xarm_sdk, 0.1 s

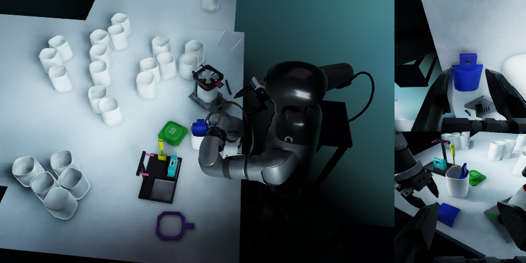R 175 -167 137, 70 60 -37, 65 -76 -1, 79. L 173 -41 46, 6 -19 -98, 97 23 2, 45. Camera 58 608 1090, 20 -53 -83, -94 -35 0
right.set_servo_cartesian([175.4, -167.2, 137.4, -179.0, -68.0, 39.6])
right.set_gripper_position(842)
left.set_servo_cartesian([173.0, -40.7, 45.9, 178.8, 11.3, 103.0])
left.set_gripper_position(480)

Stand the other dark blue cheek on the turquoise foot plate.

right.set_servo_cartesian([175.4, -167.5, 137.3, -179.1, -67.9, 39.6])
right.set_gripper_position(850)
left.set_servo_cartesian([173.4, -38.6, 43.8, 178.9, 10.7, 103.6])
left.set_gripper_position(489)
